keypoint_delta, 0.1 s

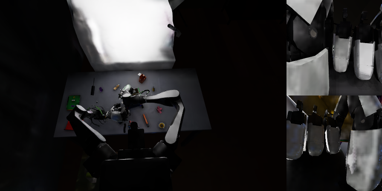R -67 1092 565, 6 98 -20, 32 -21 -92, 4, tips 40 88 67, 41 58 73, 24 76 9, 40 74 -4, 55 73 -17. L -110 1167 506, 63 72 30, 74 -44 -51, 0, tips 34 -82 67, 32 -56 70, 19 -71 12, 33 -72 -1, 47 -71 -13. Camera 1194, 1 88 48, 100 -1 0

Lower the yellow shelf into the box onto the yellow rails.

R503504490498501512495506520t500500500i500500500 L503515497489513496487511495t500500500i500500500
